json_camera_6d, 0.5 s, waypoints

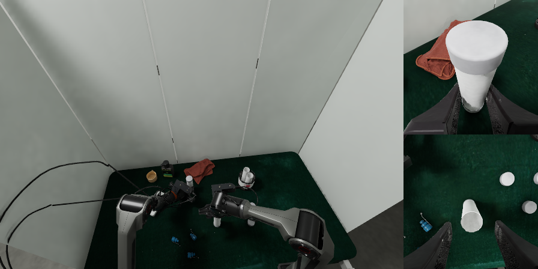R 73 343 813, 4 51 86, 99 -10 1, 56. L -68 289 1021, 53 -15 83, 80 42 -43, 31. Camera 975, -3 -70 -71
{"right": {"position": [0.073, 0.343, 0.813], "rotation": [-0.094, -0.853, 0.513, 0.995, -0.102, 0.012], "gripper": 0.056}, "left": {"position": [-0.068, 0.289, 1.021], "rotation": [0.285, -0.894, -0.347, 0.796, 0.422, -0.434], "gripper": 0.031}}

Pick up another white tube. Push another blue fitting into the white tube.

{"right": {"position": [0.073, 0.343, 0.813], "rotation": [-0.094, -0.853, 0.513, 0.995, -0.102, 0.012], "gripper": 0.056}, "left": {"position": [-0.066, 0.286, 1.024], "rotation": [0.271, -0.897, -0.350, 0.800, 0.412, -0.436], "gripper": 0.000}}
